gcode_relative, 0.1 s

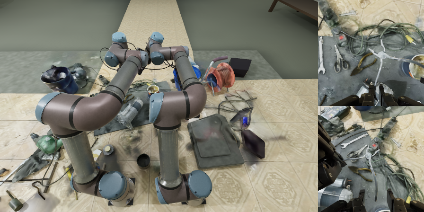R 738 120 308, 13 43 -89, 96 -27 1, 40. L 680 208 303, 12 3 -99, 19 -98 0, 10. Camera -124 -8 948, 63 -1 -77, -1 -100 0

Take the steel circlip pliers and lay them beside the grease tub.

T1 G91 G1 X0.1 Y0.2 Z-1.0 A0.0 B0.0 C0.0 S41.0
T2 G91 G1 X0.0 Y0.0 Z0.0 A0.0 B0.0 C0.0 S0.2
